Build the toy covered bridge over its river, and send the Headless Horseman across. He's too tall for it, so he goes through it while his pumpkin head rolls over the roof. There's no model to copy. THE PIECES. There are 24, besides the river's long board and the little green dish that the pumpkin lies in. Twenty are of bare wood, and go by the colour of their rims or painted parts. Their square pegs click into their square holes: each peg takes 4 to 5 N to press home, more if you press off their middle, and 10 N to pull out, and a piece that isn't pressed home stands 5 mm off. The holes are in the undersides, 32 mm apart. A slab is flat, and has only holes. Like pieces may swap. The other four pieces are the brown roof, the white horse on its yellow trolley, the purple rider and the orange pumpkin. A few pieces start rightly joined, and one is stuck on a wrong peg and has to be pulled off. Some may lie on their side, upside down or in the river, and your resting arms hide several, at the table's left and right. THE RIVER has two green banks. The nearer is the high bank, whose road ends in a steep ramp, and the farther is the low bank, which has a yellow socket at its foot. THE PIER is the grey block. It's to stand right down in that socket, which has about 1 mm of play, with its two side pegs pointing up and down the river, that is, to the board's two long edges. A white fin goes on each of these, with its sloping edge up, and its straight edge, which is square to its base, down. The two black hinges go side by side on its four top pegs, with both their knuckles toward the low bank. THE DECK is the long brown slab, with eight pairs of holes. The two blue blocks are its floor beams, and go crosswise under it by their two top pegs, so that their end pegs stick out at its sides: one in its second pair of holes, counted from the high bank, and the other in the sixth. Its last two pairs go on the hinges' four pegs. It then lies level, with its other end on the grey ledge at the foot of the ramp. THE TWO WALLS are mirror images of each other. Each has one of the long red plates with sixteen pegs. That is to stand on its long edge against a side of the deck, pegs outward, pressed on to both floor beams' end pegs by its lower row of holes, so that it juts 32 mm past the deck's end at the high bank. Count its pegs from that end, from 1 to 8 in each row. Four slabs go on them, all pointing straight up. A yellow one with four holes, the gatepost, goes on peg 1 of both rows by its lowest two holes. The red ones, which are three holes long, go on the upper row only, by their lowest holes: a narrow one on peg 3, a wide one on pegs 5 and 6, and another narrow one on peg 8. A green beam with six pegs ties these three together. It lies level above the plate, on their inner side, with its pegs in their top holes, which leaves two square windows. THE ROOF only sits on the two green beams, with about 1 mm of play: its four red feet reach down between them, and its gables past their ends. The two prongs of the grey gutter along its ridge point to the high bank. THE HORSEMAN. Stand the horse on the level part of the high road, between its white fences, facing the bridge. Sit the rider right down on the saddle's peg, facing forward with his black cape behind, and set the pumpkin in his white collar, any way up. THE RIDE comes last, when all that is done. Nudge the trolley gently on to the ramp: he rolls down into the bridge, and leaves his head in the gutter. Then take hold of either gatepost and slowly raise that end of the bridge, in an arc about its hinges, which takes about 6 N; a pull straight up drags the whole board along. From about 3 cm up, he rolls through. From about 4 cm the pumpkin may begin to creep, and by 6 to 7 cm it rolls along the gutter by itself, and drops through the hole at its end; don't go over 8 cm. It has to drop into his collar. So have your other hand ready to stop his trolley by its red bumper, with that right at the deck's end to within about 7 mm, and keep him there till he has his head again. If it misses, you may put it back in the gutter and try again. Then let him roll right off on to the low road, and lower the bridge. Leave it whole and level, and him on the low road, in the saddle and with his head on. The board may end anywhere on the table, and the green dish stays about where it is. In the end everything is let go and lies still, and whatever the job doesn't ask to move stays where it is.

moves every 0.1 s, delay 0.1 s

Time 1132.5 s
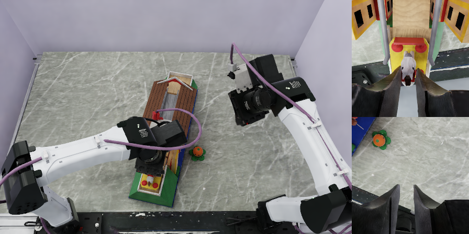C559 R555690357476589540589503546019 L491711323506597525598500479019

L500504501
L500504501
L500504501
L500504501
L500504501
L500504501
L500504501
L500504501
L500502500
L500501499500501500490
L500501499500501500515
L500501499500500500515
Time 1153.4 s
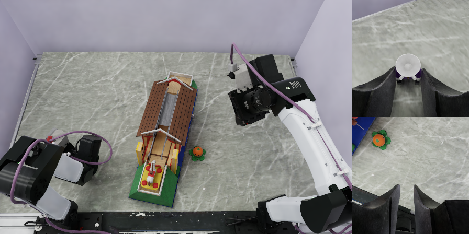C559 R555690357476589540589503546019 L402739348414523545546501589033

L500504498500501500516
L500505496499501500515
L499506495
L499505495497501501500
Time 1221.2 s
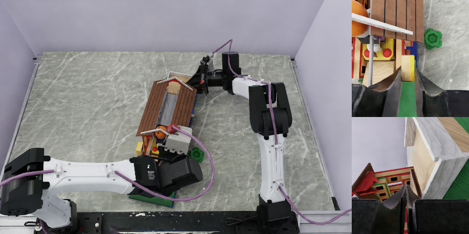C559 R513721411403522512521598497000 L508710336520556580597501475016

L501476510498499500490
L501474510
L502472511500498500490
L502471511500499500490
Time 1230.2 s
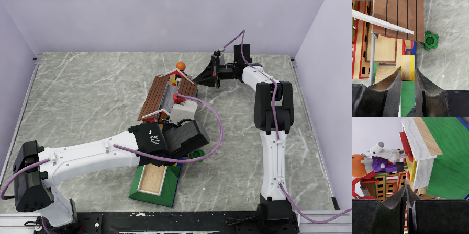C559 R525721419403522511522597493000 L509696343517568571597500477016

R501487502504500500500
R500488502503499500500
R499491501
R499496500
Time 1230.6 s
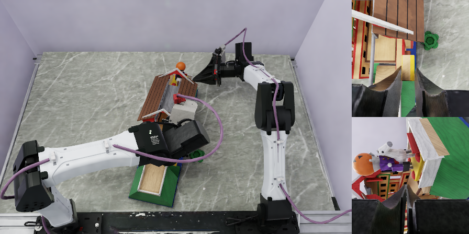C559 R526717421403521512521598498000 L509696343517568571597500477016

R500504497
R500507497
R499506498
R499506499
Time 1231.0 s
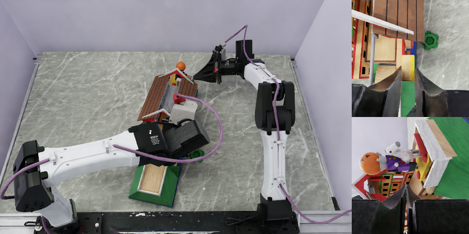C559 R526716420403521511521598497000 L509696343517568571597500477016

R499505499
R499505500
R499505500
R500504500
R500504500
R499504500
R499504500
R500504500
R508503498 L500503497503501500490
R516502496500500498500 L500507494505501499490
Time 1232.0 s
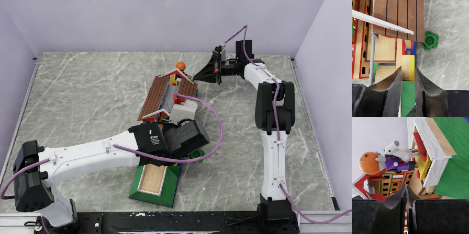C559 R526716420403522511521598497000 L509696343517568571597500477016

R528499491502504493500 L500511492507501499490
R539494488505507488500 L500507494509501498490
R544489481508510482500 L501502496510500497490
R544483476511512478500 L501498498511500497490
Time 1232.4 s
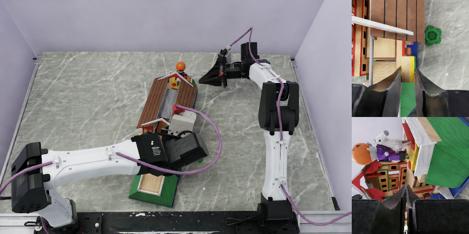C559 R534718417405528515528596496000 L509704339517567572597501477016

R532484479510510481500 L501493500510500497490
R529489478509509480540 L501492501511500496490
R530497477507509478540 L500493501511500496490
R529504478503509480536 L501492501511500496490
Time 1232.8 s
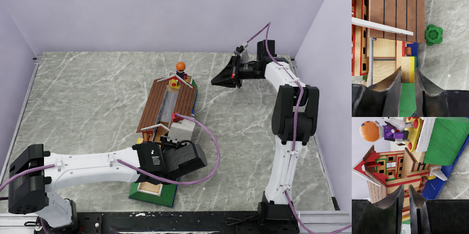C559 R543711409412541526543590503038 L508708337517563575597501477016

R534501475503510479506 L500492502511500497490
R536497475504510478500 L500492501511500497490
R532499476503509480500 L500490501510500497490
R534497474503508478500 L500490502510500497490
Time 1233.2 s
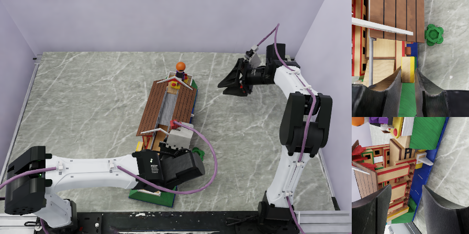C559 R551709401423554534558582502043 L508710336519559578597501476016

R536498473502508477500 L500492502510499498490
R533502474500508479500 L500493502509500498490
R536500471500508478500 L500495501508500499490
R538500469500508477500 L500496501507500499490
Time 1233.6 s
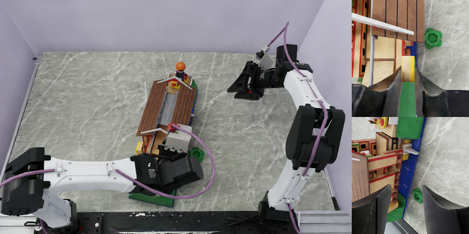C559 R559706395435564540571570502043 L508710336520555581597500477016

R534502472499507479500 L500497501506500500490
R536501470498507478500 L500498500506500500490
R538500469498507476500 L500499500505500500490
R534504471497506479500 L500499500505500500490
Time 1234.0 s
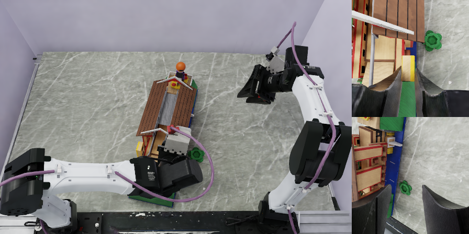C559 R567703387449574544582557500043 L508710336520552583597500477016

R537502468496507477500 L500500500504501501490
R540500467496507476500 L500500499503501501490
R536503470495506478500 L500501499503501501490
R538501467495506477500
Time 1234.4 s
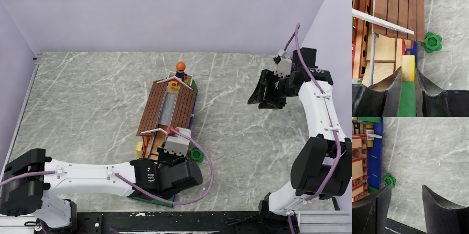C559 R576700379465582546591541497043 L508710336520551584597500478016

R539501467494506477500
R536502469494506479500
R535501471494506480500
R531501474494505481500
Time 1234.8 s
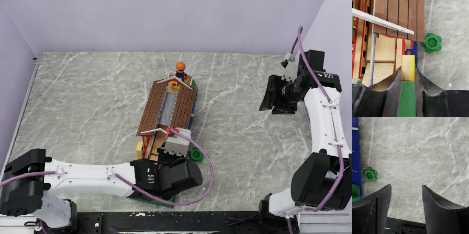C559 R583698372481587546597525494043 L508710336519550584597500478016

R529502476494505483500
R526502479495504485500
R524501482496504487500
R519502487497504490500
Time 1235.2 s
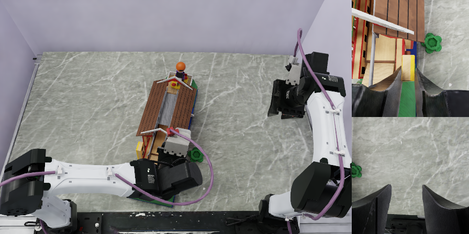C559 R588697367491589544599513492043 L508710336519550584597500478016

R517502489497504491500
R516502490497504492500
R516501489498504492500
R516499489498504492500
